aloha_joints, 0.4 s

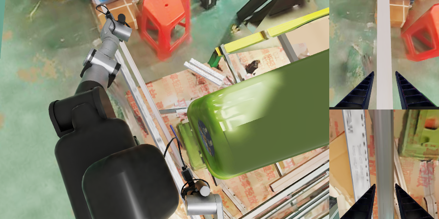R joints -28 -58 53 -130 -47 83 -113, 216 -181 75, 1 14 -99, 100 4 1, 41. L joints -17 44 37 -28 11 48 42, 176 734 -18, -1 47 -88, 100 4 1, 46. Camera 156 15 1157, 8 18 -98, 92 -40 0
[-0.298, 0.764, 0.650, -0.497, 0.199, 0.831, 0.738, 0.44, -0.496, -1.009, 0.916, -2.266, -0.820, 1.449, -1.971, 0.40]

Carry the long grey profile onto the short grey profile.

[-0.135, 0.671, 0.658, -0.921, 0.160, 1.042, 0.634, 0.44, -0.494, -1.091, 0.862, -2.328, -0.896, 1.453, -1.978, 0.40]
